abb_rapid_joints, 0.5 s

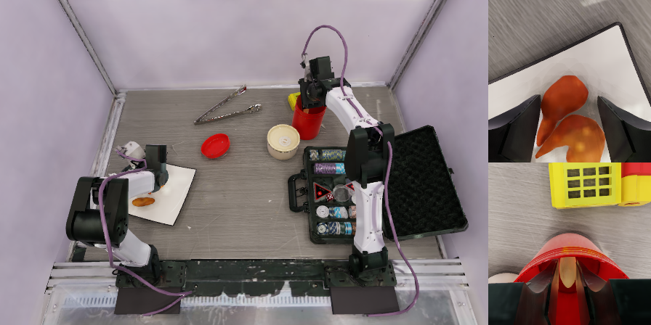R joints 10 131 115 -34 0 0, 567 -196 116, 64 13 -76, 19 -98 0, 16. L joints -4 91 35 1 -39 -41, 323 371 33, 49 60 -64, 77 -64 -1, 57. Camera -167 5 971, 50 2 -87, 0 -100 -3
T_ROB_R: MoveAbsJ [10.5,130.8,115.4,-33.8,0.2,-0.5], vmax, fine, tool0;
T_ROB_R: g_MoveTo 15.8;
T_ROB_L: MoveAbsJ [-4.1,91.5,35.2,1.2,-39.2,-41.3], vmax, fine, tool0;
T_ROB_L: g_MoveTo 57.4;

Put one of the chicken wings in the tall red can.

T_ROB_R: MoveAbsJ [10.3,130.7,115.2,-34.0,0.4,-0.2], vmax, fine, tool0;
T_ROB_R: g_MoveTo 0.0;
T_ROB_L: MoveAbsJ [-4.1,91.5,35.2,1.3,-39.1,-41.1], vmax, fine, tool0;
